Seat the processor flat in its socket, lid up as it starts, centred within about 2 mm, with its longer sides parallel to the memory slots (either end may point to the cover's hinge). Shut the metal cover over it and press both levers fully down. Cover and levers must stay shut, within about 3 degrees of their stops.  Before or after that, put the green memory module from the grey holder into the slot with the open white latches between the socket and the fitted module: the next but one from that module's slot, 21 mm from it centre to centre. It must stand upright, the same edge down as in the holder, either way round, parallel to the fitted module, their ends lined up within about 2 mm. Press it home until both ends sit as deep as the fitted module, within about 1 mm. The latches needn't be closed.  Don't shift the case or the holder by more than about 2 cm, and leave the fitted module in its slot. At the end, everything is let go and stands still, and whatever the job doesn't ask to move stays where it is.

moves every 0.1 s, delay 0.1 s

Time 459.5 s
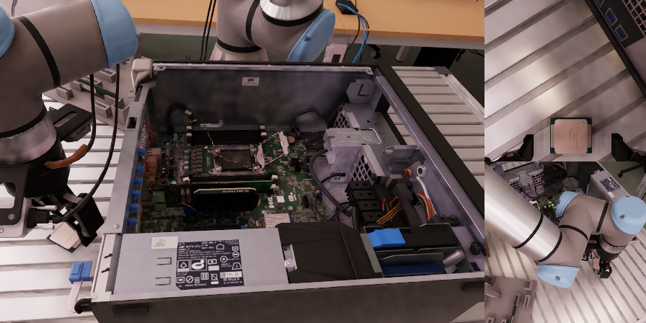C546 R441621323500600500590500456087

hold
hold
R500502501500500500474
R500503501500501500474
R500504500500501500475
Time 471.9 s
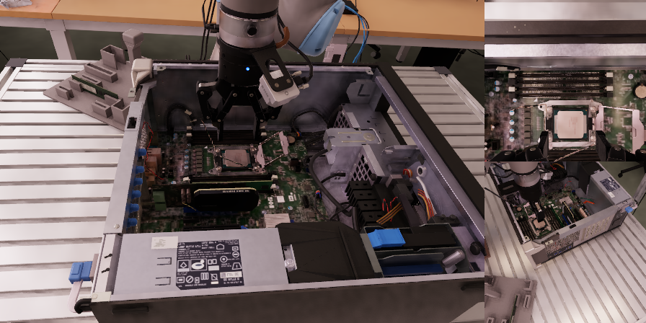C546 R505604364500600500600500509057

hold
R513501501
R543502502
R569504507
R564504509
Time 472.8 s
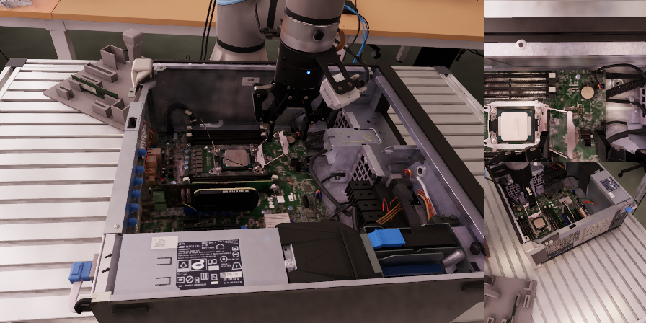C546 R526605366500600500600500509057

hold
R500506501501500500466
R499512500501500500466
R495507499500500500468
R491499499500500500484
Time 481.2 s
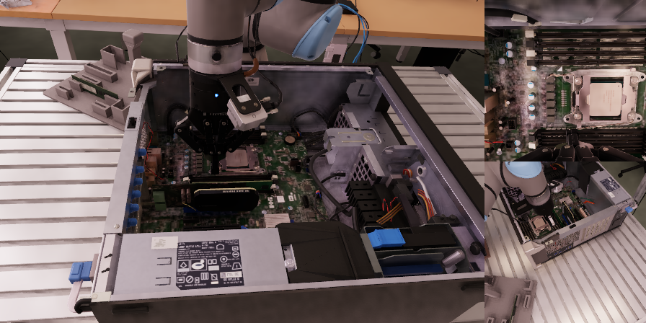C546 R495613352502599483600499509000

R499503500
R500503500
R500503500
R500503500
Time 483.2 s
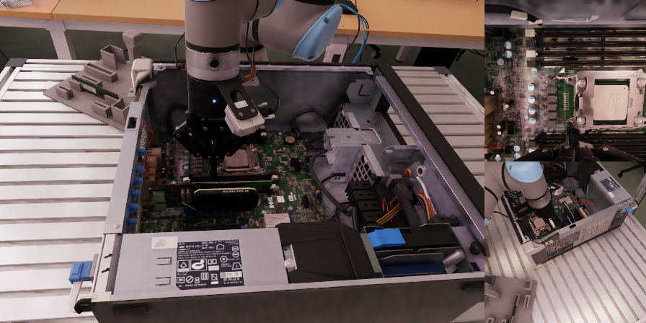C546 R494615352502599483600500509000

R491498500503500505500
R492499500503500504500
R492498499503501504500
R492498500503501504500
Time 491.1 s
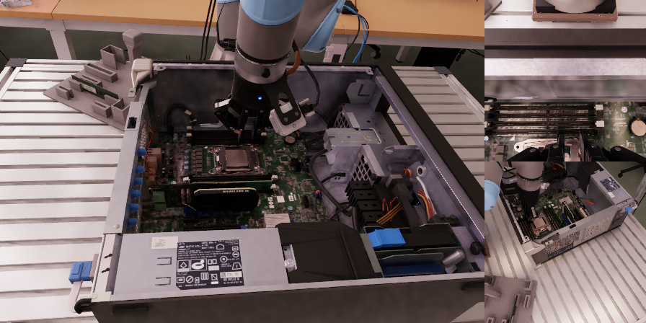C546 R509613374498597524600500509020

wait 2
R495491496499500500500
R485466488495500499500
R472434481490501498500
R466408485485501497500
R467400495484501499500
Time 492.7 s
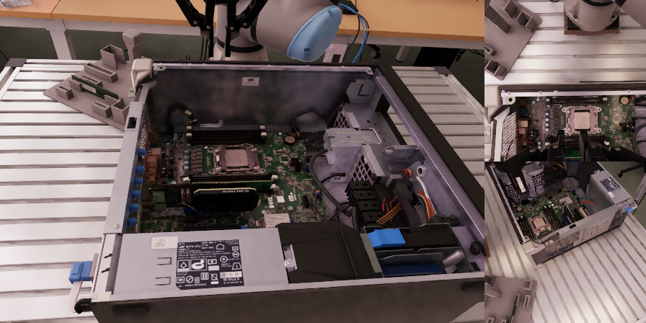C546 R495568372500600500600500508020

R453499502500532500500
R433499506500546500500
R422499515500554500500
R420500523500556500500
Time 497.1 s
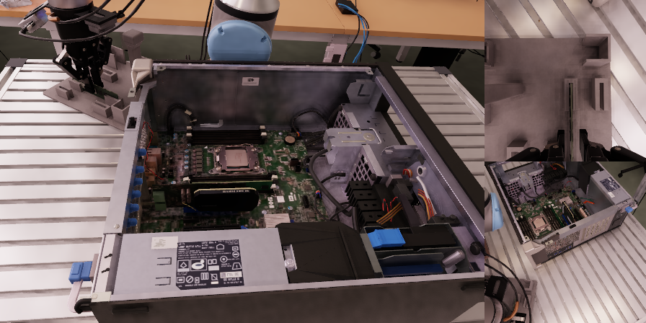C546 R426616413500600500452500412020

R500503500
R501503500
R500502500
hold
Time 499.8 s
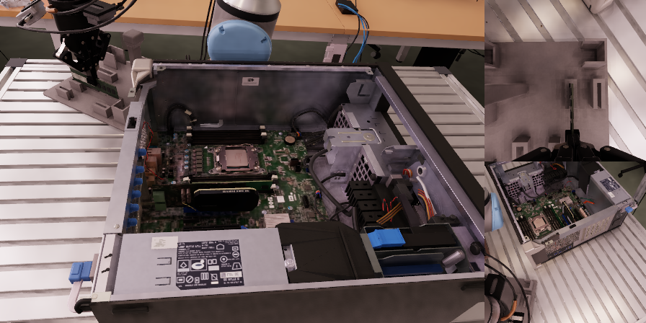C546 R426612413500600500451500413003

hold
hold
R499494497
R498480488500498500498
R499460475500496500498
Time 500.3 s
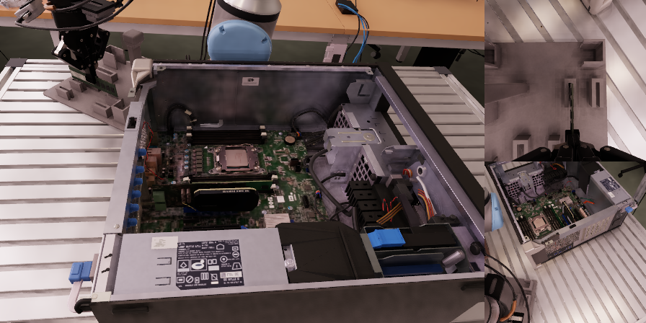C546 R426611412500600500452500412003

R503442464500495500498
R510429459500494500498
R519424458500494500498
R527426463500494501498
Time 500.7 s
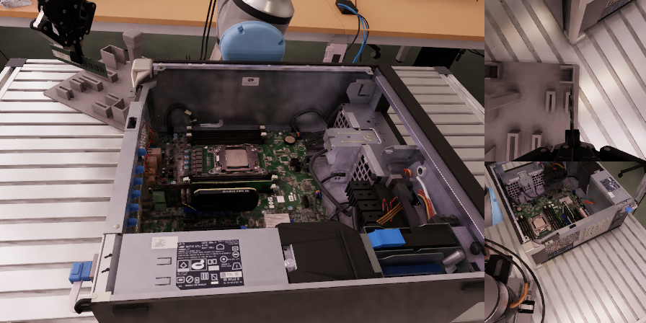C546 R428590400501600500458500409003

R529438471500496501498
R522459482
R510482492
R503496498
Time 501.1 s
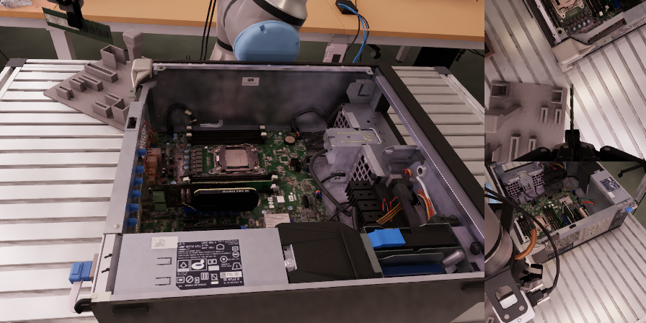C546 R436569390500600500462500408003

hold
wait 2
R503500496500498500498
R510500486500495500498
R521500471500491500498
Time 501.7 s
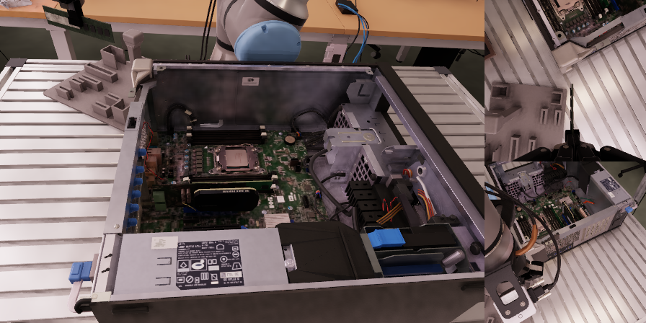C546 R437569389500600500463500407003

R534500458500488500498
R546500449500485500498
R557500446500482500498
R566499447500480500498
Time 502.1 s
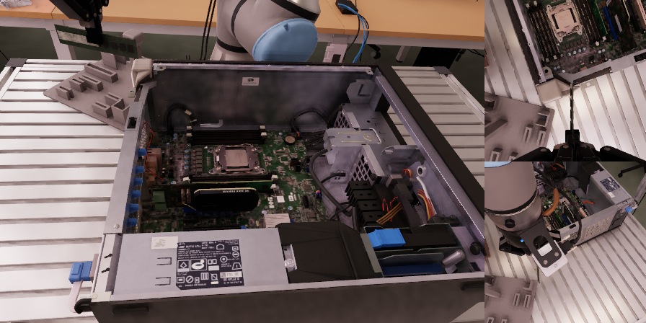C546 R451569374500600500478500402003

R573499451500480500498
R575499458500481500498
R572500467500483500498
R564499476500485500498
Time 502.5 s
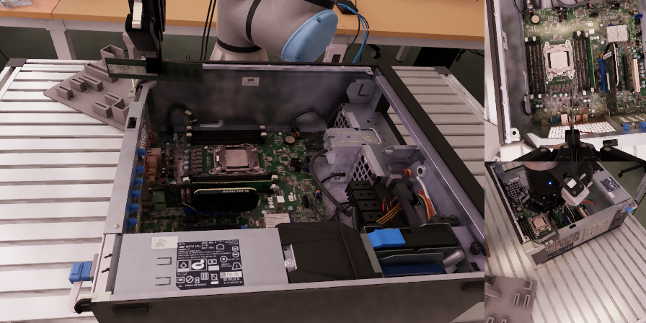C546 R477569357500600500503500400003

R551500485500488500498
R532499491500493500498
R514500496500497500498
R503500498
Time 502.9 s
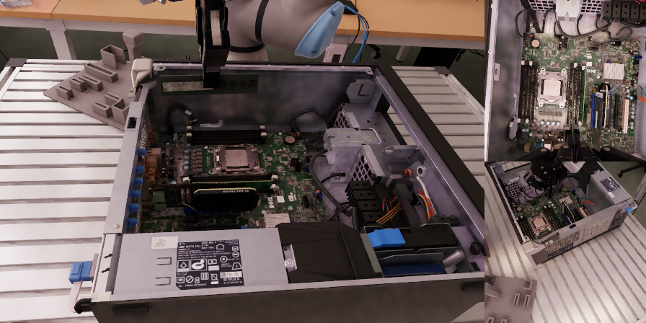C546 R494569351500600500516500401003

R499500500
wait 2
R500506498
R502521494500501500498
R505543491500502500498
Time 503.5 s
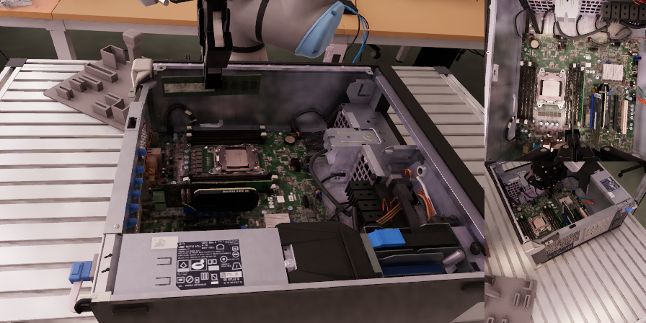C546 R494570351500600500516500401003

R509560491500503500498
R513570494500503500498
R517571499500504500498
R518565504500504500498
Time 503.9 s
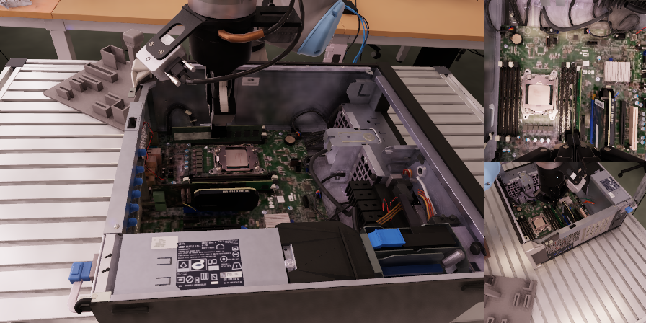C546 R497591348500600500513500401003

R516552507500503500498
R511533507
R506515504
R502504501
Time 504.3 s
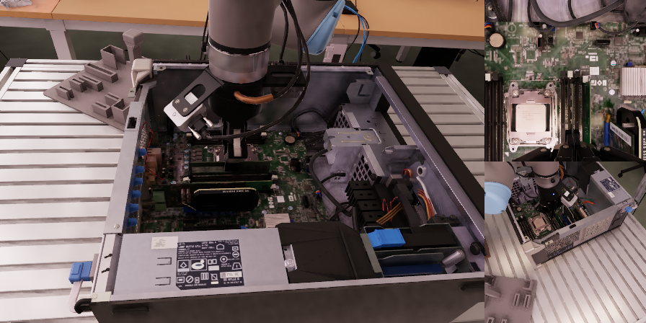C546 R502608349500600500510500400003

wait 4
R500502500
R501504500501500500498
R501505501
R501503501502500500498
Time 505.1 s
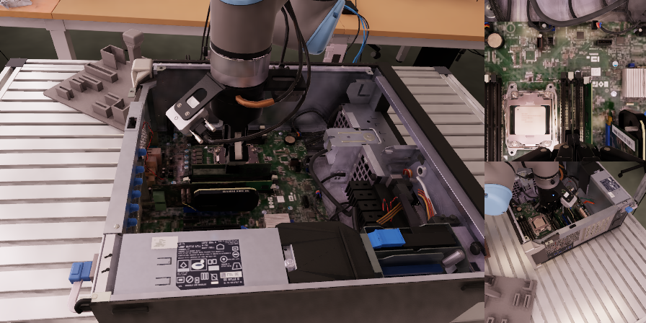C546 R503610350500600501510500400003

R500502500
R500503500
R500504500
R500504500
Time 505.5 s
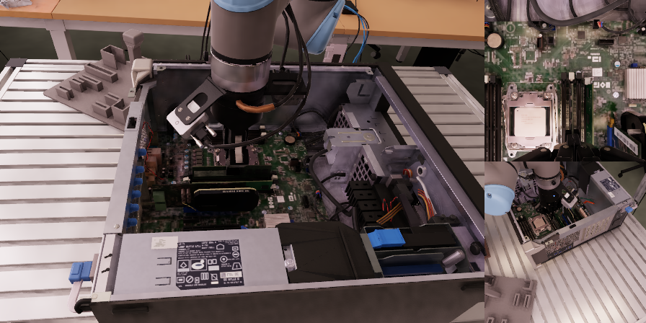C546 R503611350500600502510502400003

R500503501
R500503500
R500503501
R500504500
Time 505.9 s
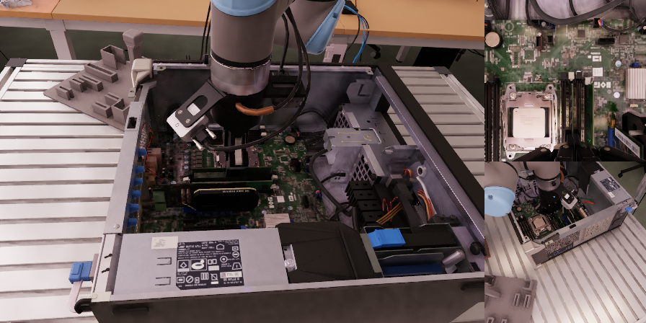C546 R503612350500600502510502400003

R500503501
R500503501
R500503501
R500503500
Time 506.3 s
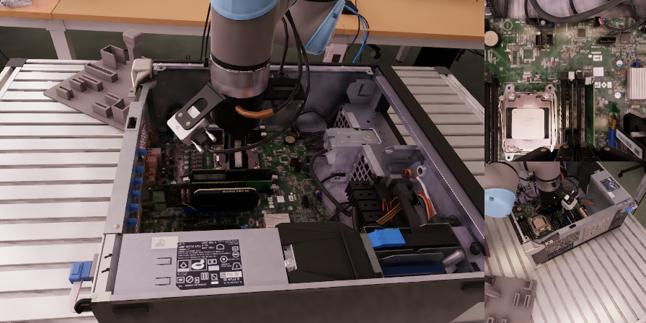C546 R503613350500600502510502400003

R500503500
R500503501
R500502501
hold
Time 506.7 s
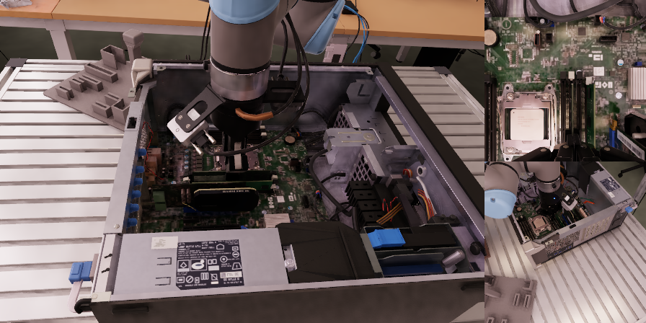C546 R503614349500600502510502400003

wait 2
R500500500
hold
R500500500500500500514
R500500500500500500508
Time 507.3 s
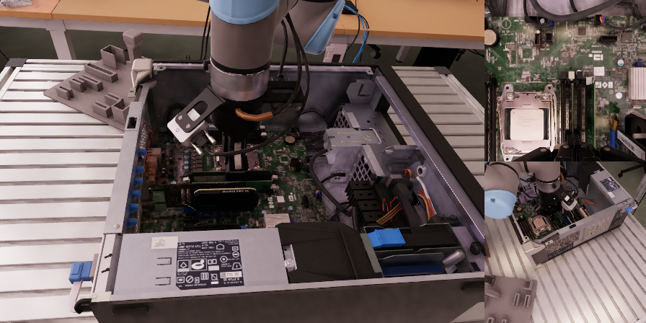C546 R503614349500600502510502400003

R500500500500500500508
hold
hold
hold
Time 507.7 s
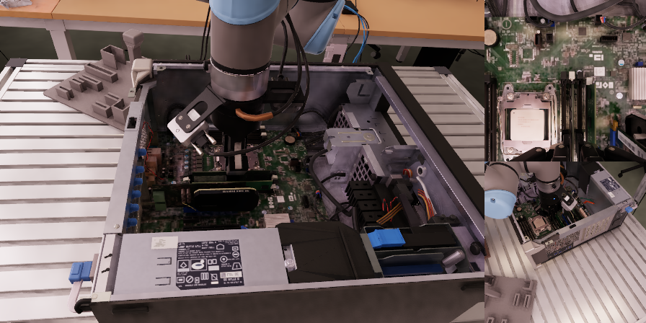C546 R503614350500600502510502400010

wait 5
R500494500
R500489500
R500484500
R500485500
R500484500
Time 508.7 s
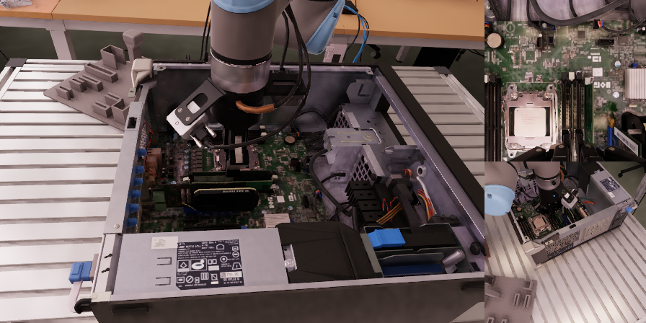C546 R503610350500600502510502401010

R500485499
R500484499500500500540
R500485500500500500540
R500484500500500500540
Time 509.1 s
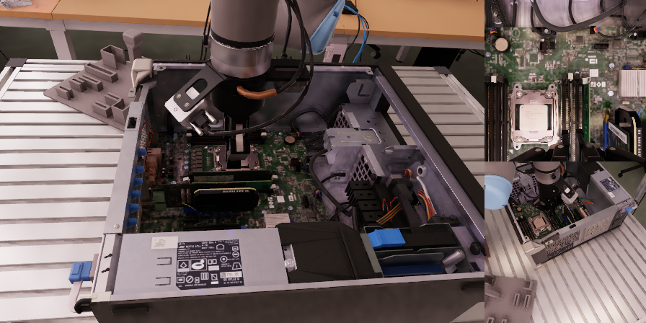C546 R503604349500600502510502401018

R500485500500500500540
R500485500500500500540
R500485500499500500539
R500490500499500500526
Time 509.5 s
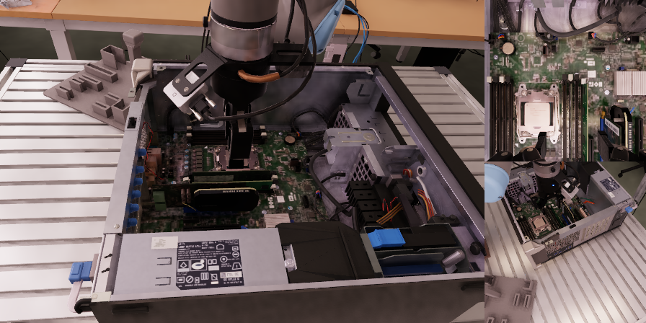C546 R503599350500600502510502401068

R500495499500500500514
hold
hold
hold
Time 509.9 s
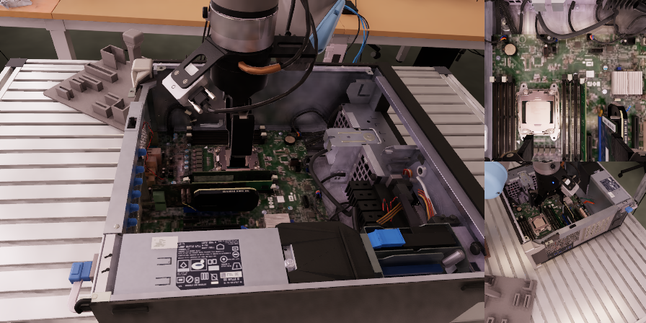C546 R503597349500600502510502400088

hold
hold
hold
hold
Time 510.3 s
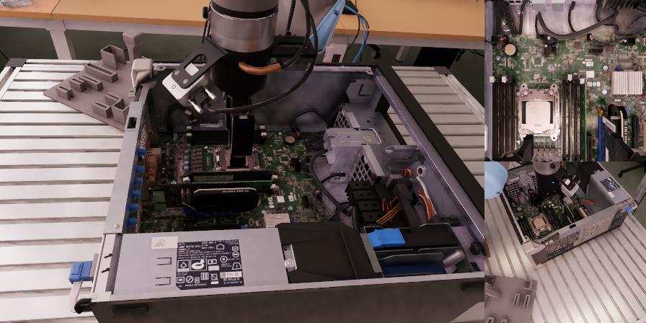C546 R503597349500600502510502400088

hold
hold
hold
hold
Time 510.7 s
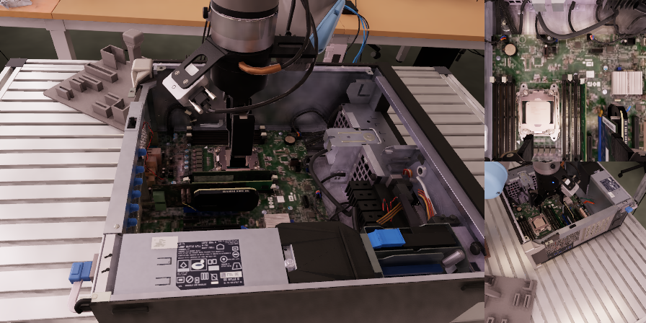C546 R503597349500600502510502401088

hold
hold
hold
hold
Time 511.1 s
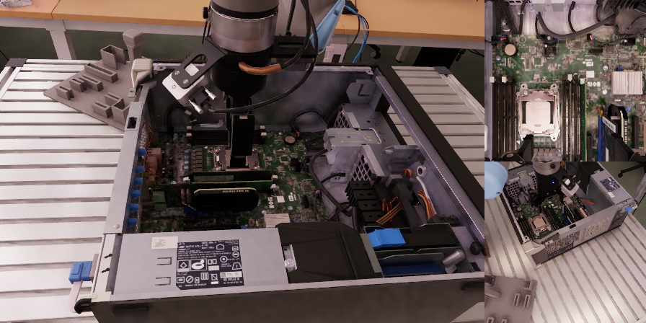C546 R503597349500600502510502401088

done
